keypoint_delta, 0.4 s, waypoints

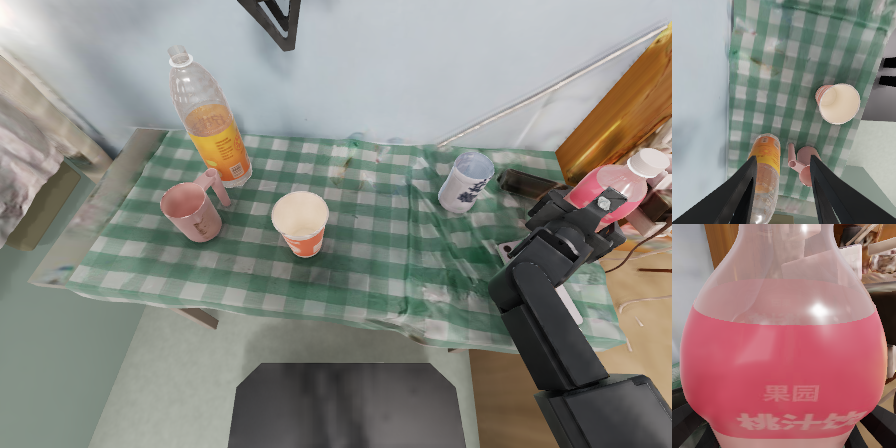R 433 438 282, 77 11 63, 64 -1 -77, 75. L -60 195 383, 14 99 1, 6 0 -100, 41. Base. Camera 521, 0 87 50, 100 0 0

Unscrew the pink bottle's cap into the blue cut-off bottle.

R503491506526495469475496532 L500497500500500501500500501 B500500500
